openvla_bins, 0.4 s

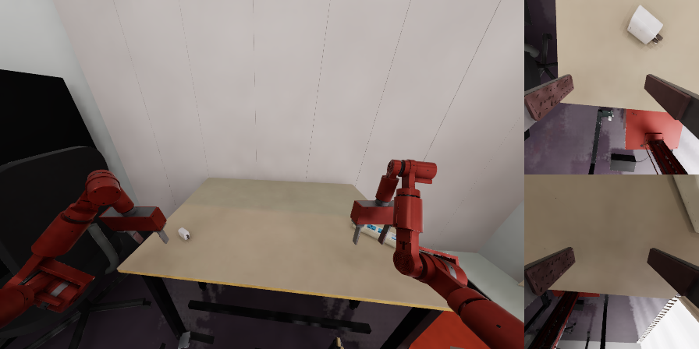R 415 258 573, 0 93 37, 100 0 0, 94. L -425 254 571, 0 80 60, 100 0 0, 94. Base. Camera 554, 0 -91 -42

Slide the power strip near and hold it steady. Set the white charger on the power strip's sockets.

128 128 128 128 128 128 255 128 128 128 128 128 128 252 141 124 131
